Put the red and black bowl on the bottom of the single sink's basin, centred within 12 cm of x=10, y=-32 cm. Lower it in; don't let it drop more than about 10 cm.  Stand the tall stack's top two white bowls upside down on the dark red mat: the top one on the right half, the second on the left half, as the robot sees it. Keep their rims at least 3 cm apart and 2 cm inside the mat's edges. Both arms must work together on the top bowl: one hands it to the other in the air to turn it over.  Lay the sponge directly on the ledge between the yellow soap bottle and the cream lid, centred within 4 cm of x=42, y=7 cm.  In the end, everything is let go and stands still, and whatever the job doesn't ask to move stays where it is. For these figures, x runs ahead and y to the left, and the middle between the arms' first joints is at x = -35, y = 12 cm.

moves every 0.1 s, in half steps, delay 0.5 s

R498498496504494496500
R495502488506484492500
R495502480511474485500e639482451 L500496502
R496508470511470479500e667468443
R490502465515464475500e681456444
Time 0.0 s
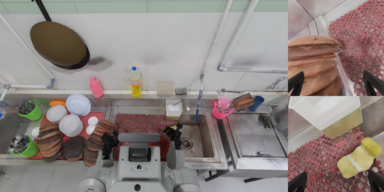C555 R550821388500560580586542469089e537818240 L429807369501560580585542467089e430809223

R486500461518456473500e685442444
R486502457520452471500e683432448
R486502455522450469500e681424454
R485504453522448467500e674416459
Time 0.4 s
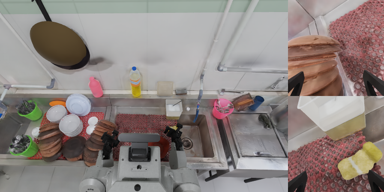C555 R551820387496554584590537480089e548816236 L429807369501560580585542467089e430809223

R483504451522446467500e666412467
R483504449522446467500e656410474
R483506449522446467500e643408482
R485508449520446467500e631410489
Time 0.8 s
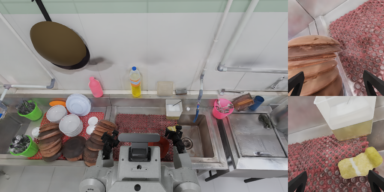C555 R550818385488547587595530497089e567811231 L429807369501560580585542467089e430809223

R487508451520450467500e616414496
R488508455518454469500e602420504
R490510457516458473500e586430507
R494512462511464475500
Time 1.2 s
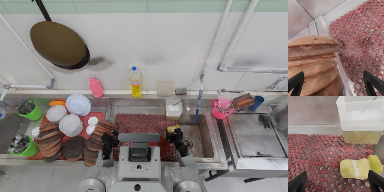C555 R548817380475539589597514522089e588801227 L429807369501560580585542467089e430809223

R494512464509468476500
R492512464509468476500
R492512464509468476500
R494512464509468474500
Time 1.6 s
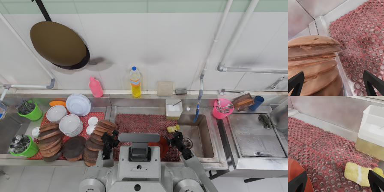C555 R545814373454532583584487552089e608787226 L429807369501560580585542467089e430809223

R494512464509468474500
R492514462509468474494
R492512462509468474494e529462512
R492514462507468474493e524468507
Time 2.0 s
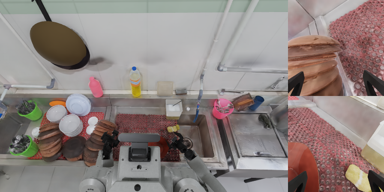C555 R543814367442533575568468566089e619776229 L429807369501560580585542467089e430809223

R494512464507472474500
R492514460508472472495
R490512457508470472500
R490514457506470470494e512480503
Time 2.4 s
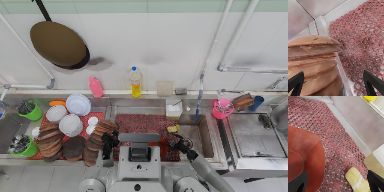C555 R543816362434538565545451575084e627768232 L429807369501560580585542467089e430809223

R490516457506472470500e502492494
R490512461508476472493
R490514459506476470495
R492516458504474468493e502492496
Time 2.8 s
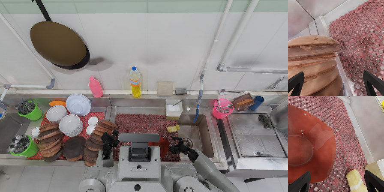C555 R542817357431545557524440576078e630763234 L429807369501560580585542467089e430809223

R492514460506474468495e493504488
R492514462508478470492
R490514459508478470495
R492514460506476470493e502496500
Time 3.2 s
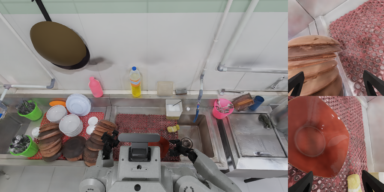C555 R541819350432556548496432573070e632760235 L429807369501560580585542467089e430809223

R492514460504478472495e493508490
R492510471501488482500
R491506477501490486495
R497506482503488484495e494508494
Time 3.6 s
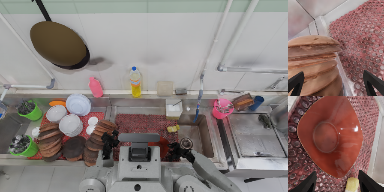C555 R540821344440568541468432566060e633759234 L429807369501560580585542467089e430809223

R499508480503488484500e489512487
R495508480503490488500
R493508480501490488500
R495508480501490488500e498504498
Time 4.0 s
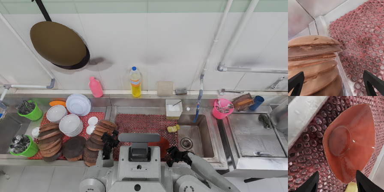C555 R539823338447577536449437559053e633758234 L429807369501560580585542467089e430809223

R497504486500494492500e494506494
R499504490
R498504492
R498506492
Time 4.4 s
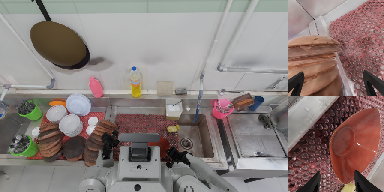C555 R539824336453581536438441552050e632760233 L429807369501560580585542467089e430809223

R500504492
R498504492
R500504494
hold
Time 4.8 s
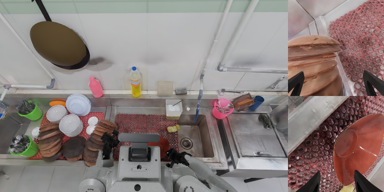C555 R538824335455582535434443549050e631760233 L429807369501560580585542467089e430809223

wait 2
R496518502500498500500
R490534505500494500500
R485540511
R491540526
R487530525502500500460
R485526521502500502460
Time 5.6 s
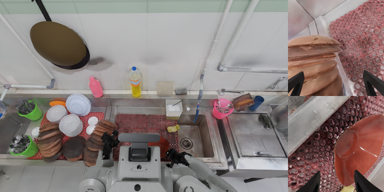C555 R537825333455583534434444549050e631761234 L429807369501560580585542467089e430809223

R493512516502500500465e497514516
R499504510502502500485e503502512
R504500504
hold
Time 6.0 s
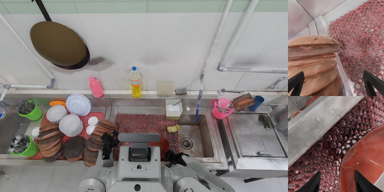C555 R534832334454583532432444548042e630765237 L429807369501560580585542467089e430809223

R502482502
R502462502
R502442502
R490426497
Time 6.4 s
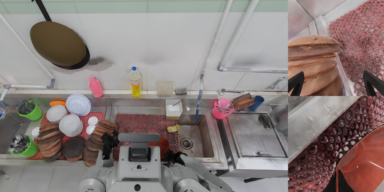C555 R532835336454582533432443547003e629769239 L429807369501560580585542467089e430809223

R492438498e527464523
R494454496e523468521
R496478496
R496490498
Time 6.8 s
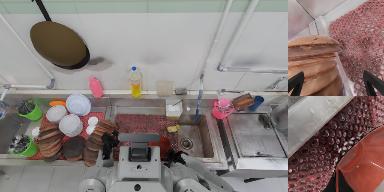C555 R535831337455583533432444548003e631767240 L429807369501560580585542467089e430809223

R496498496
R496496500
R496496502
R496496500
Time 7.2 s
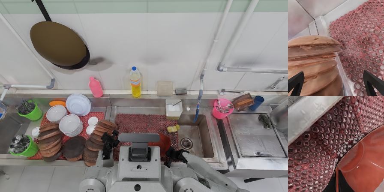C555 R534820337455583533432444547003e635761243 L429807369501560580585542467089e430809223

R496498498
R496498500
hold
hold
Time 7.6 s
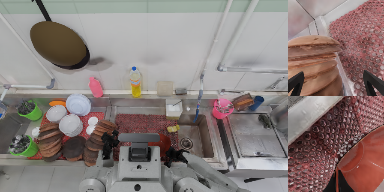C555 R534820337455583533432444547003e635760243 L429807369501560580585542467089e430809223

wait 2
R520500501498508498497
R538498504498516498497
R560500505498526498497
R566506498496530500497e453510403
R556506497496526500497e439532403
R564506497496530500497e426540396
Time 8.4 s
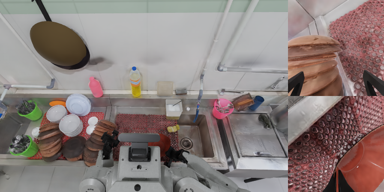C555 R534820337455583533433444548003e635760242 L429807369501560580585542467089e430809223

R578500508498536500497e421540402
R570502506496532500497e424538420
R572504504496532500497e422542428
R574502506498534502497
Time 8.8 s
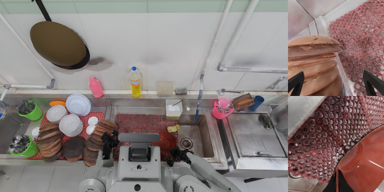C555 R544819338461584539440445558003e632758233 L429807369501560580585542467089e430809223

R562500507498528500497
R562502505496528500497e426548464
R566500506498530500497e414562465
R566500508500532500497e404568467
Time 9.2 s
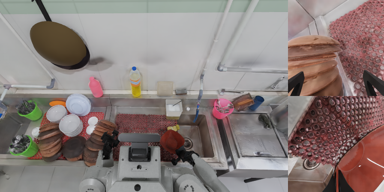C555 R556819339470585544451447569003e620765218 L429807369501560580585542467089e430809223

R575500514500534500497e413568483
R577504516498536500497
R561504517500528500497
R555516521498522498497e447558521
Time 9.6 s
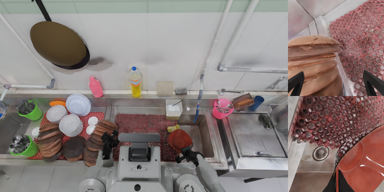C555 R568819340478586547464448578003e609771210 L429807369501560580585542467089e430809223

R559526527498524498497e440570533
R562530535500528500497e446570541
R550544539498522500497
R536552540496514500497
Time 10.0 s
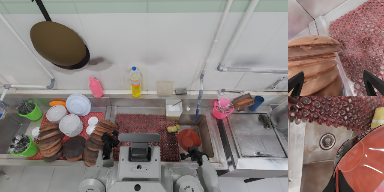C555 R583820342490586550485449585003e593783208 L429807369501560580585542467089e430809223

R526554543496510500497
R522534533498506498497e492530538
R516536533e492528536
R508548538498502498497
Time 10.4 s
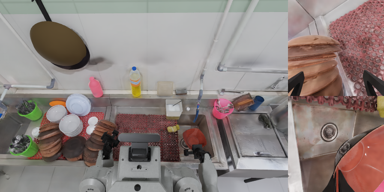C555 R592825346497587549496451587003e586792212 L429807369501560580585542467089e430809223

R502564540496500502497
R508542529
R514538531498502498497
R508548536496500498497
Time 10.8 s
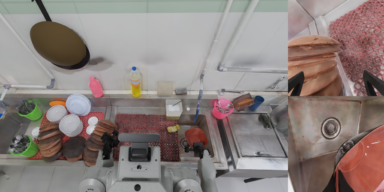C555 R596834353501588547501453588003e586798220 L429807369501560580585542467089e430809223

R504558544
R510540531496500498497e516508535
R512540529e518506535
R508548534496500498497
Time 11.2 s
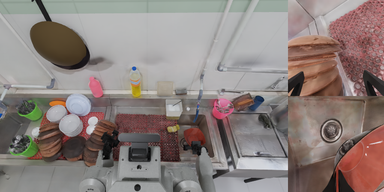C555 R596845358500589545503455589003e585802226 L429807369501560580585542467089e430809223

R508560540494500498497
R508542529
R508540529496500498497
R508548532496500500497
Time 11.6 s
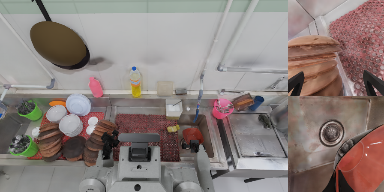C555 R596856364500591542502458591003e586805233 L429807369501560580585542467089e430809223

R504564538494500500497
R507544524
R509540527494500498497e510506539
R506550532494500500497e509508549
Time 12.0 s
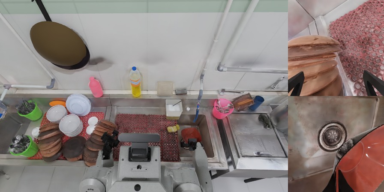C555 R596866370500592539502461592003e586808242 L429807369501560580585542467089e430809223

R506562538492500500497
R511536527
R507534524
R503542526498500498497
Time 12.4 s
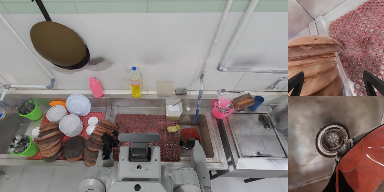C555 R596877374500594535502465594003e586811248 L429807369501560580585542467089e430809223

R503546522
R501538514
R504518508500500500540
R504506504498500500540
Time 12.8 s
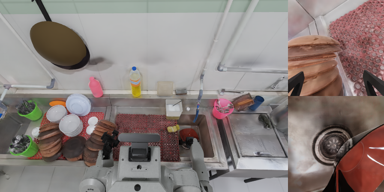C555 R597887379500595531502469595003e586812256 L429807369501560580585542467089e430809223

R504502500498500500535
R504502498498500500515
R505482490500500500500
R503464484502498498500
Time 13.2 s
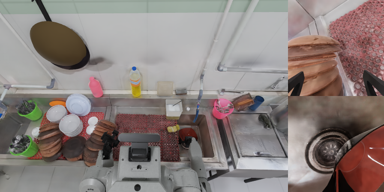C555 R596894382501595531502469595008e584814261 L429807369501560580585542467089e430809223

R503438478504500498500e530480460
R504430468504500500500e535476450
R510440470
R509456478
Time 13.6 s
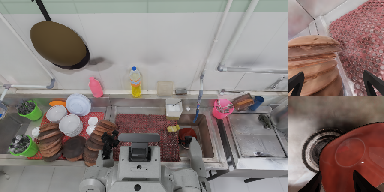C555 R597894383501595531502469595047e585814261 L429807369501560580585542467089e430809223

R499480488
R500494494
R502502496
hold
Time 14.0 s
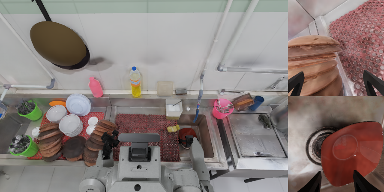C555 R596882381500594535502465594047e588811255 L429807369501560580585542467089e430809223

hold
R500478492 L480486499498506506500
R501454488 L460472500497512514500
R499418486502498498507 L424448504499518526500e410506531
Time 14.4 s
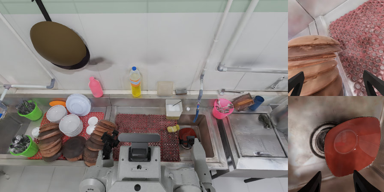C555 R597878378501594534502466594047e590809252 L429807369501560580585542467089e429809224

R501402478500496498507 L412436505496524530500e398502540
R499406478500496500509 L418440506496520528500
R501420482500496498506e539470480 L434450506497520524500
R499430482e539470484 L440458505497520522500e424490530
R501456486 L464476502497514512500e475500523
R503452490500498500505 L458484504495512510500
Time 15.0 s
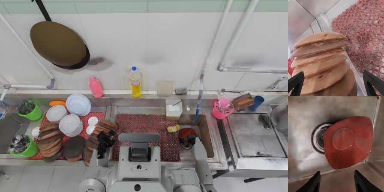C555 R596867376500594534502466594051e592808249 L419802369502564577577549458089e417809227

R497440488500498500505 L448490503491516512500
R499430484 L422484506491516520500
R499452490 L450486505495510514500
R490456497498496502506e526484505 L458498504491514510490
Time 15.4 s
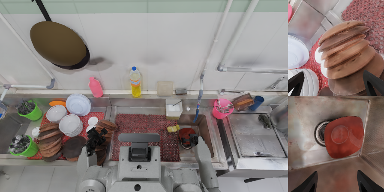C555 R596851373500594534499466594058e598803246 L405792369502566576562559448089e399807233

R478448499496494504506e531482516 L448506503487518509490
R480432503496492500500 L420502506485516515494
R486450505 L442500505491510512500
R473468521500494502507 L454508503489512509493
